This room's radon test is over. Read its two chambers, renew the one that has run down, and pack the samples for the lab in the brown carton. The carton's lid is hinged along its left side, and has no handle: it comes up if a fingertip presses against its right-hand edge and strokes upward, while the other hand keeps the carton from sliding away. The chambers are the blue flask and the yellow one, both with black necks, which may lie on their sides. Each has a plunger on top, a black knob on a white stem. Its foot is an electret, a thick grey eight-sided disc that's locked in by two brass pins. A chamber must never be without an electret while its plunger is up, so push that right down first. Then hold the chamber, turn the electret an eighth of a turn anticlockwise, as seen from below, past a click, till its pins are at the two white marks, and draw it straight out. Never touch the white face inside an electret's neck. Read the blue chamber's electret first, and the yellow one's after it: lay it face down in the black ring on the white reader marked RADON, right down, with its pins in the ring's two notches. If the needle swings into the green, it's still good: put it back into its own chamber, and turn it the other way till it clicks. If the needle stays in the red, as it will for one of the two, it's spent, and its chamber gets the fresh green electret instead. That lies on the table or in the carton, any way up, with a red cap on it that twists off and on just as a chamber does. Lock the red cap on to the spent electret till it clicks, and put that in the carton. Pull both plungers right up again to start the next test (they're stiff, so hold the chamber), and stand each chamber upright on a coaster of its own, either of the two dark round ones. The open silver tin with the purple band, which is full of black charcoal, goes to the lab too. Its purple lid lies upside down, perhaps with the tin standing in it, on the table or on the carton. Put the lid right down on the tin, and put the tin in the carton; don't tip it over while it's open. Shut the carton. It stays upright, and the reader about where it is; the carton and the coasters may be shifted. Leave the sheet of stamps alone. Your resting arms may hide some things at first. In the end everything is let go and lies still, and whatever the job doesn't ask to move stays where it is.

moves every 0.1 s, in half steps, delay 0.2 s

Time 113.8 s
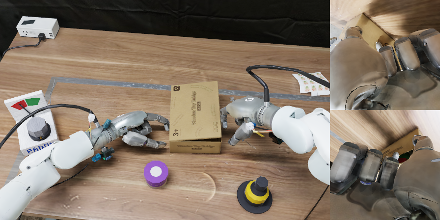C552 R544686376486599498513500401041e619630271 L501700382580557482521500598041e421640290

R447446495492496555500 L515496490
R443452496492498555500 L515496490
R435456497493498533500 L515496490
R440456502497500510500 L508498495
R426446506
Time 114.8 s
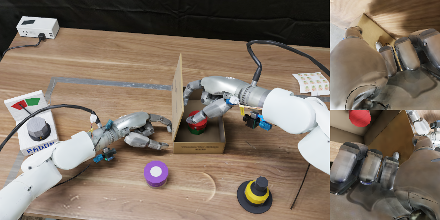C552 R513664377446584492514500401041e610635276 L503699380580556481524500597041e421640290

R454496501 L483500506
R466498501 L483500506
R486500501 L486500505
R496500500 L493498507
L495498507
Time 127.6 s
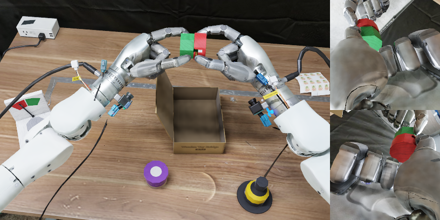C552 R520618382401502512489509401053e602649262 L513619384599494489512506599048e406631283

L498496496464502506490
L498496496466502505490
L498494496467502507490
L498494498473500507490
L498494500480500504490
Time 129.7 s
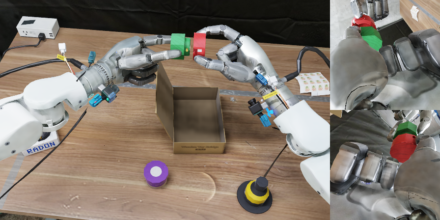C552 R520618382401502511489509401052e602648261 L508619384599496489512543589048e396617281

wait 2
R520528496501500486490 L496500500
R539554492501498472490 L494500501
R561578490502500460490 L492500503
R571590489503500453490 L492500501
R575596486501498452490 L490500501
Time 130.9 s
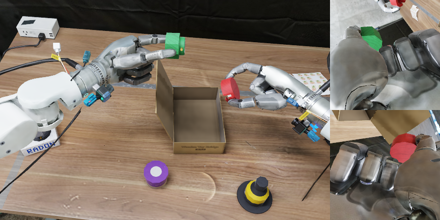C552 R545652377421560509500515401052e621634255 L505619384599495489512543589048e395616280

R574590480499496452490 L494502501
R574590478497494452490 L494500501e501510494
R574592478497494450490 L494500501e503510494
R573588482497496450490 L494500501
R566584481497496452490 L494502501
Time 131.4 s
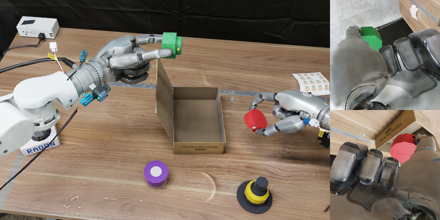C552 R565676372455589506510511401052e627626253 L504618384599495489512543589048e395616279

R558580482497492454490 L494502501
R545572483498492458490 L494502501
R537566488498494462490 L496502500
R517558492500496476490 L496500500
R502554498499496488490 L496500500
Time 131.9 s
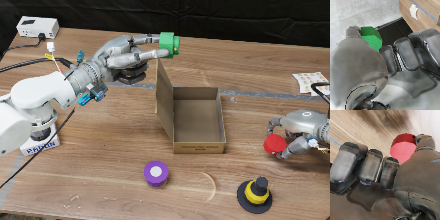C552 R580696368495600503517503402052e629623254 L502619384599495489512543589048e395616279

R498546500 L496500500
R498534500
R498516502 Le504510496
R496506500 Le504510496
R498504498
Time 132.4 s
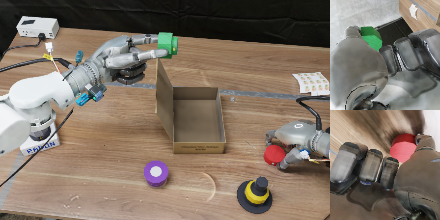C552 R581706368500600502519502402052e627626255 L502619384599496489512543589048e395616279

R498504498
R498504498
R498504498
R500504498
R500504498
R500504498
R500504498500500500530
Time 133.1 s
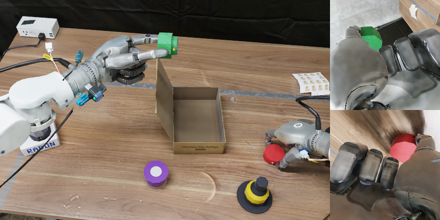C552 R581706368500600502519502402052e627626255 L502619384599495489512543589048e395617278

R500504498500500500530
R500504496500500500522
hold
hold
hold
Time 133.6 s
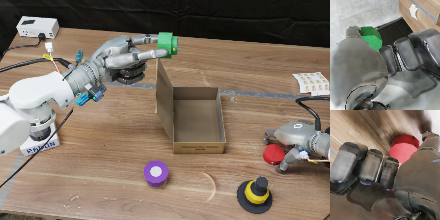C552 R581706368500600503519503402076e627625255 L502619384599495489512543589048e395617278

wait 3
R500468500
R500438498
R494428481496498521500
R486438457488494543500
R491466433487494548500
R494484422487496546500
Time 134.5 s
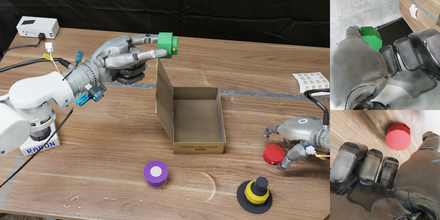C552 R577696363487599498521501402077e630621253 L502619384599495489512543589048e395617278

R490498419486496540500
R488502427488496537500
R482506444491500533500e487530475
R479516456493504531500e482542478
R475522474496504521500
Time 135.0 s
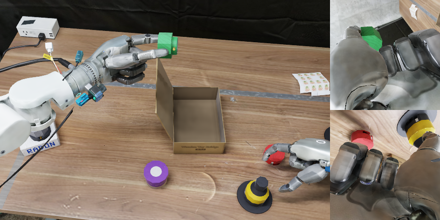C552 R572692343449585486526500403077e631619246 L502619384599495489512543589048e395617278

R481528492497504510500
R486514499
R496504502
R503496506
R501496506
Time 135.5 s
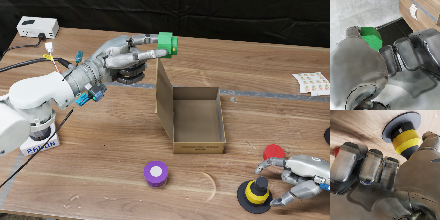C552 R567696339440578484524499403077e629626244 L502619384599495489512543589048e395617278

R501496506
R501496506
R501496506
R500498504
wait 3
R492506499
R484514498502498498500
R482516498
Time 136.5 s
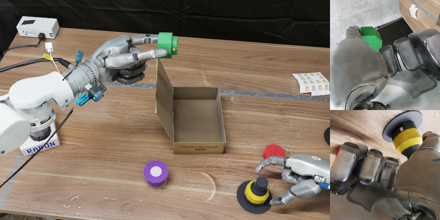C552 R567696340440578485524500403077e628626244 L502619384599495489512543589048e395617278

R484510498
R490510497
R490512497
R489514495
R490514497
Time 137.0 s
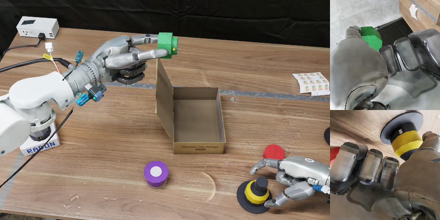C552 R563699339441579485525501403077e627628244 L502619384599495489512543589048e395617278

R492512497
R496508496
R500504498
R500504498
R500504498
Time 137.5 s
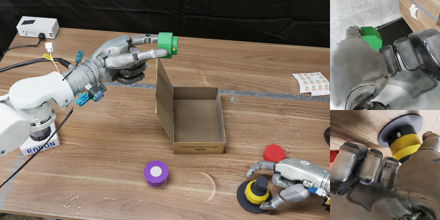C552 R562701339440579485525501403077e626629244 L502619384599495489512543589048e395617278

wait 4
R500502500500500500460
R500500500500500500460
R500500500500500500460
R500498500500500500460
R500498500500500500460
hold
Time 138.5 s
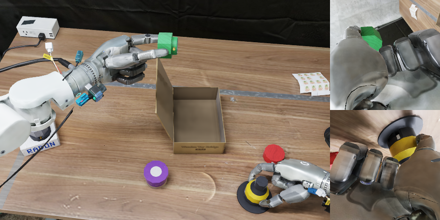C552 R562701339441579485525501403054e627628244 L502619384599495489512543589048e395617278

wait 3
R498464500500500502490 L506512483483506492490
R498428500498500504490 L513526469466510483490
R485396510500498518490 L517540454452514479490
R469388515501498530490 L522546443445518477490
R460386520504498536490 L522548439443518476490
R458382526504498536490 L522548439441518474490
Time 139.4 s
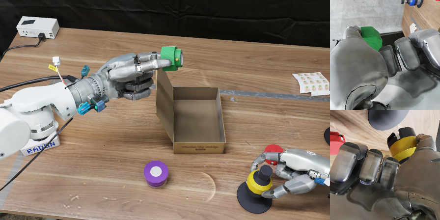C552 R559683340431570484525502403054e629625243 L505625376596476483529566569048e395619277

R455382527504496536490 L522550437441518476490
R452382525504496536490 L520548438441518476490
R450384523504496536490 L520544438443516474490
R450388523502494538490 L520542440443516474490
R452398521502494536490 L519534446447516477490
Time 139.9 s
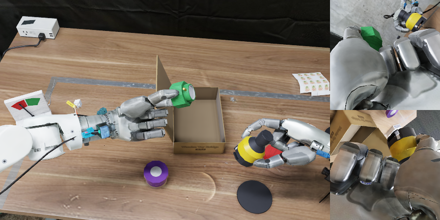C552 R549656345413547483524510404054e628627247 L510634361585449488552581527048e396622276

R454406521501494532490 L518526456454514479490
R457422516501494526490 L519510470462510482490
R457432514502494524490 L522500480468510483490
R463448512502496520490 L527484491483506492490
R467460509500496516490 L530476501
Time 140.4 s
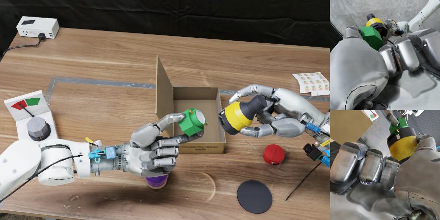C552 R537632351404518479525518405054e623633252 L515639350571430506570570484048e400627275

R481476506499498508490 L520478502
R492490503 L508490499
R500496502
hold
hold
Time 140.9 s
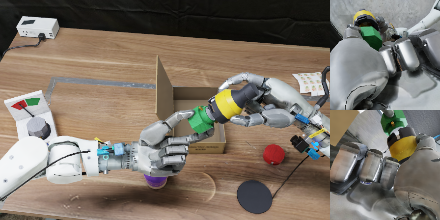C552 R533627352403512477525519405054e620636255 L519636350571430507570569482048e401628277

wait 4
L504494502
L508490501
L508490501
L508492499
L508492499
L508492499
L508492501
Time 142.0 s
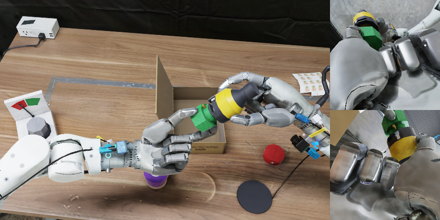C552 R533627352403512477525519405054e620636255 L521634350571430507570569482048e401628277

L508490501
L508490501
L508490499
L510490499
L510490501
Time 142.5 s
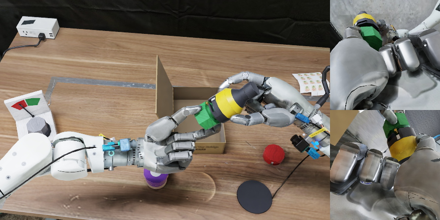C552 R533627352403511477525519405054e620636255 L522633350571430507570569482048e402629278

L508490501
L506494499
L502496500
L502496500
hold
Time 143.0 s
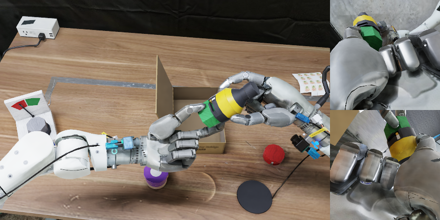C552 R533627352403511477525519405054e620636255 L524632350571430507570569482048e402629278

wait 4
L502498498506494501490
L504498498514486501490
R498502498 L502498496520480500490
R496502496 L502500496522478500490
R496502496 L501500494524476500490
R496502496 L501500494524474500490
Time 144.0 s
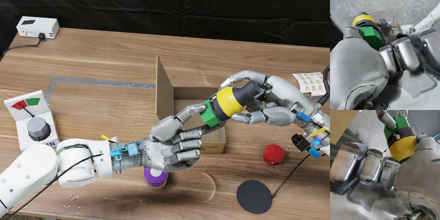C552 R534626352403511478524520405054e620636255 L525632351571430506570571499048e401631273

R496502496 L501500494524474500490
R498502496 L502500496524476502490
R498502496 L502500496524476500490
R498504498 L502500496524476500490
R498504498 L502502498520478500490
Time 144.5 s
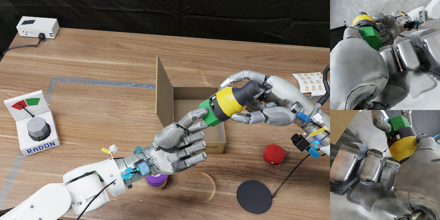C552 R533626352403511477524520405054e620636255 L525632350571430505564568534048e404637262

R498504498 L502500498518480498490
R498504498 L502500498514484499490
R500504498 L502502498512488499490
R500504498 L502500498510490499490
R498504498 L502500498506492499490
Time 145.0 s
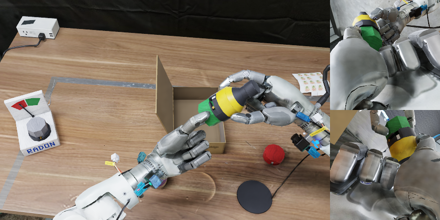C552 R533626352403511477525520405054e620636255 L525632350571430506557561555048e409643256

R498504498
R500504498
R500504498
R498504498
R498504498
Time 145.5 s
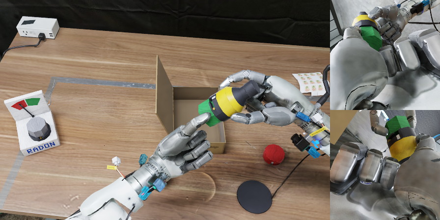C552 R533626352403511477525520405054e620636255 L525632350570429506555560559048e411645254

R500504498
R500504498
R498504498
R498504498 L500500500500500500526
R500504498 L500500500500502500526
L500500500500502500520
R505494506 L498504502
R505492506 L498504502
R505494506 L498504502
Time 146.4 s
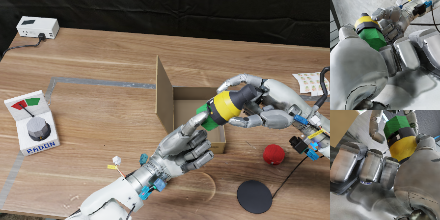C552 R532627351404512476526519405054e620636255 L526632350570429506555559558068e411645254

R502496504
hold
hold
L476524496
L451548495
R500500534491508493490 L444556504505508526500
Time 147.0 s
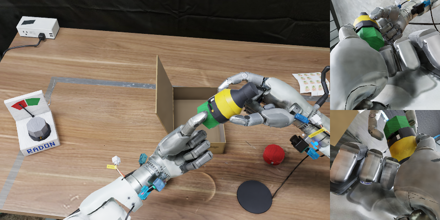C552 R533627352403512477525519405054e620635256 L524633350570429505556559558068e408641255

R497502569480514484490 L447542510511520549500
R493502593473518475490 L446498522520524560500
R489504608469524471490 L453470527524524560500
R486506602469526471490 L459444534528518561500
R485506590471524471490 L462430538528512561500
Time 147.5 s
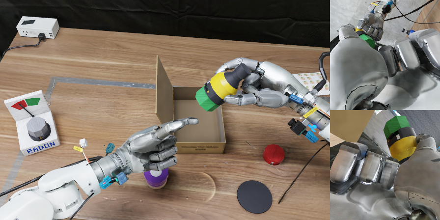C552 R533630371403523488511496401054e622630261 L511640352591460487540572557068e395624263

R489508573475522474490 L478418557536506557500e486424544
R490504563478520478490 L494420575542500552500e509484551
R491506547482516482490 L518420595544496538500
R492502537486514485490 L538424601545498530500
R494498519493506493490 L556442597540498522500
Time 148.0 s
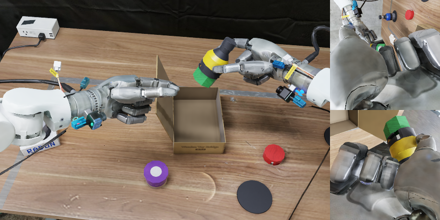C552 R532635391409543500486472405054e622624273 L506626368597514481506564577068e392606277

R492496503 L560448598540498518500
R496500498 L563464584538500516500
R498502498 L560476572534500517500
L558490552530500515500
L555496543529502513500
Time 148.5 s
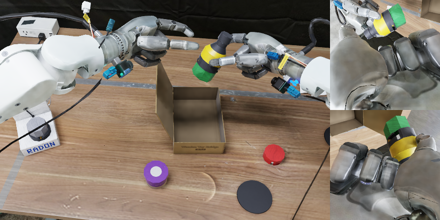C552 R531635393411545502483469406054e621622278 L518617392592537492494534594068e403612297

L550506519517502508500
L547516503506502503500
L528512497
L512506497
hold
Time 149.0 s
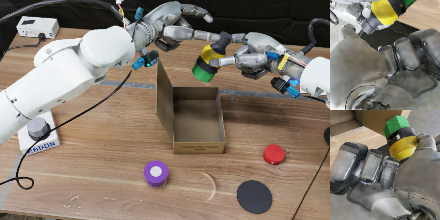C552 R531635393411545501483469406054e621622278 L528618397590544498493520598068e411614305

hold
L514508501500500500483
L522514500498500500483
L524516498498500498494
L516512498
